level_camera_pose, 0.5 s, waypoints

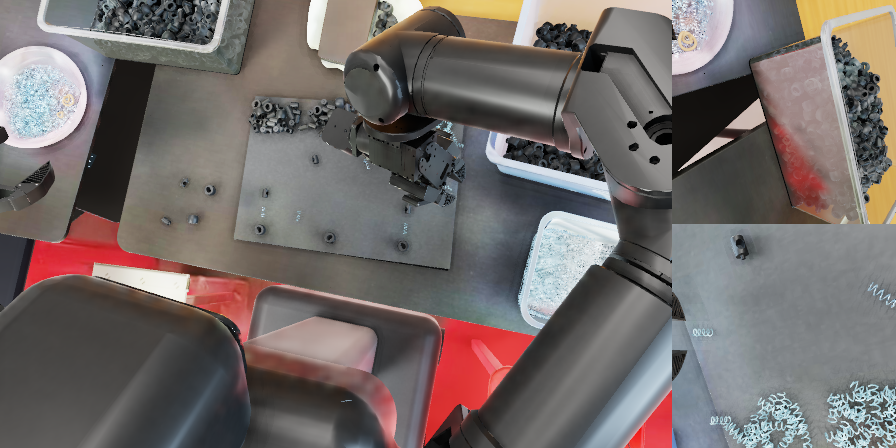R 41 804 137, 32 95 -6, 45 -9 89, 19. L -580 724 203, 46 57 68, 83 1 -56, 94. Camera 850, -16 98 10, 99 16 0
R510701284532595494545491589019 L355681301546557568583501444094

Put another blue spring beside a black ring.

R510706284532595494545491589018
